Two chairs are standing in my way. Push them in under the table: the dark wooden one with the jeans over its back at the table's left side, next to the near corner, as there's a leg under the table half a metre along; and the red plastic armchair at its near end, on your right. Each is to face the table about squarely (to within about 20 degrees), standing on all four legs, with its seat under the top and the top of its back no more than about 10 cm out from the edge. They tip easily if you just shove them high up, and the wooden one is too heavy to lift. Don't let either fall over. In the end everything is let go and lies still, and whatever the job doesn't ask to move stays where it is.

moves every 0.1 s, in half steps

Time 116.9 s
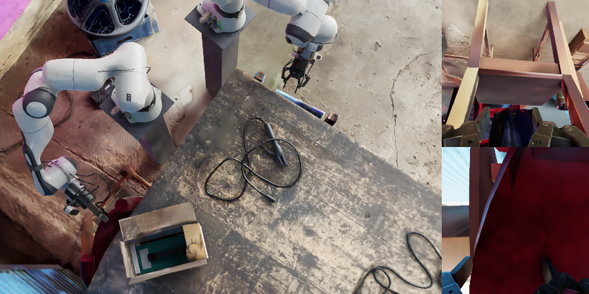C576 R377999293574506433497600506088e331916401 L576999462469562428592500461057e573921481

R487500527504498509500
R487500527504498509500
R487500527502498508500
R487500527502498508500
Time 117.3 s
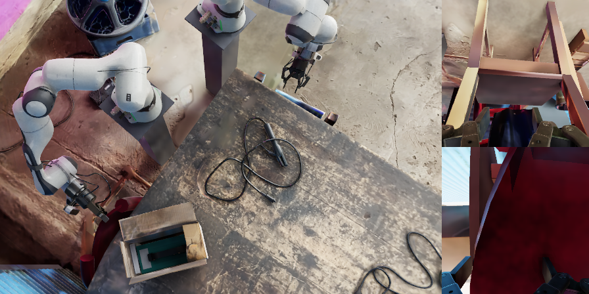C576 R377999293574507433496600506088e330916402 L576999462469562428592500461057e573921481

R488500525502498508500
R487500523502500508500
R488498518503500506500
R493498512
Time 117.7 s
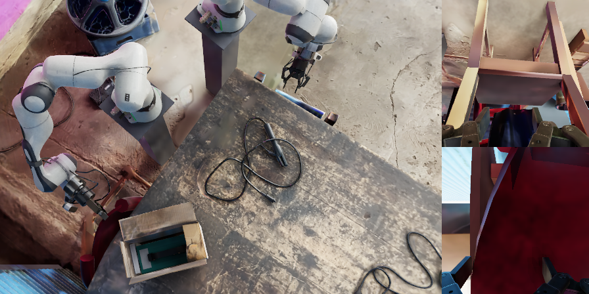C576 R375999296573509433493600506088e330916406 L576999462469562428592500461057e573921481

R499498506
hold
R504502497
R504506497
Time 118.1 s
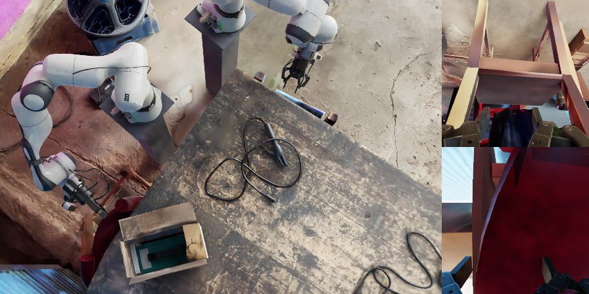C576 R375999297574510433492599506088e330914406 L576999462469562428592500461057e573921481

R504506497
R501506498
R498506499
R496504500
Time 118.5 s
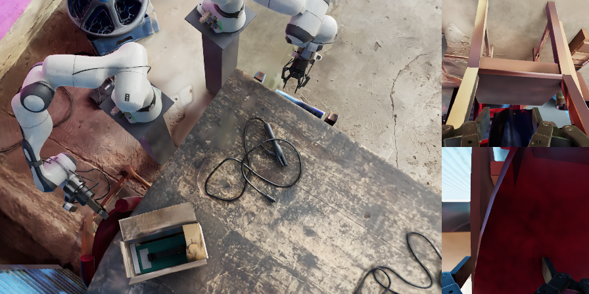C576 R376999296574511434492599507088e330914406 L576999462469562428592500461057e573921481

R496504500
R495504502
R496504500
R496504500
R497502498
hold
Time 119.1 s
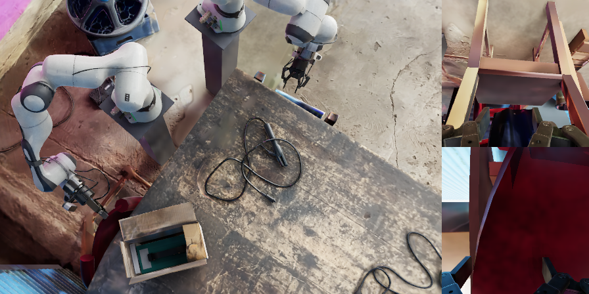C576 R375999297574511434492599508088e330914406 L576999462469562428592500461057e573921481

hold
hold
hold
hold
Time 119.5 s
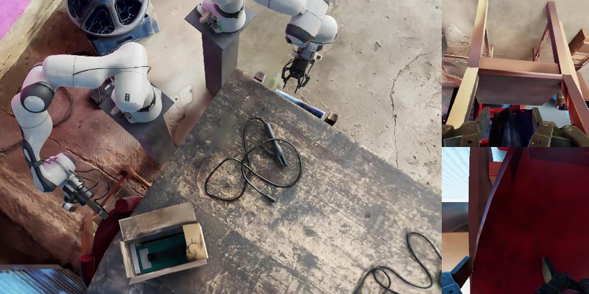C576 R375999297574511434491599508088e330914405 L576999462469562428592500461057e573921481

hold
hold
R506500494
R515502485
R524506477
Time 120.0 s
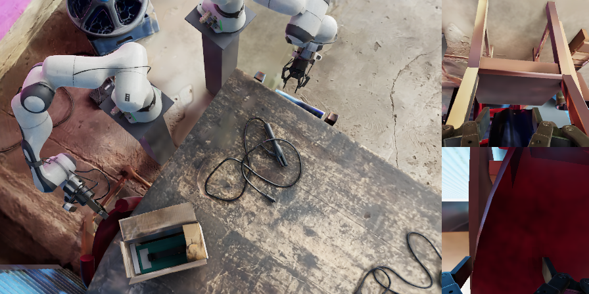C576 R376999296575511434492599507088e330914405 L576999462469562428592500461057e573921481

R530508471
R533514470
R532518472502506501500
R532522475501508503500
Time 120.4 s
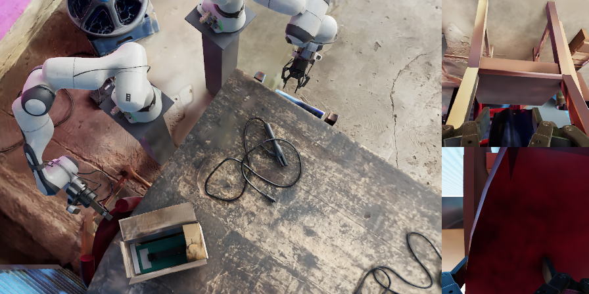C576 R379999295576511436491599508088e330914402 L576999462469562428592500461057e573921481

R539524476503508504500
R549530477503508504500
R559534480503508506500
R565534486503508506500
R570534493503506506500
